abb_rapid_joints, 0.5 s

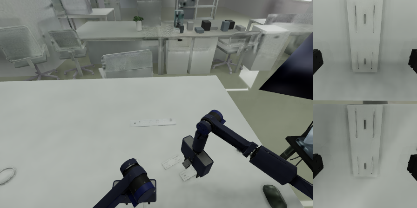R joints -10 81 33 -66 45 94 -74, 601 -160 54, 0 0 -100, 88 47 0, 82. L joints 31 109 -42 -79 -11 112 -56, 458 81 53, 0 0 -100, 3 -100 0, 82. Base. Camera 253 1 742, 76 1 -64, 1 -100 -1
T_ROB_R: MoveAbsJ [-10.2,80.8,33.2,-66.5,45.4,93.8,-73.8], vmax, fine, tool0;
T_ROB_R: g_MoveTo 81.7;
T_ROB_L: MoveAbsJ [31.1,108.8,-42.3,-78.9,-11.4,112.3,-55.7], vmax, fine, tool0;
T_ROB_L: g_MoveTo 82.0;
Set_base [0.0,0.0,0.0];

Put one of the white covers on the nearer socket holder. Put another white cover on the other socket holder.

T_ROB_R: MoveAbsJ [-11.0,80.8,33.2,-66.0,44.9,92.4,-74.0], vmax, fine, tool0;
T_ROB_R: g_MoveTo 63.6;
T_ROB_L: MoveAbsJ [31.5,108.7,-42.3,-78.1,-11.4,110.5,-55.6], vmax, fine, tool0;
T_ROB_L: g_MoveTo 63.3;
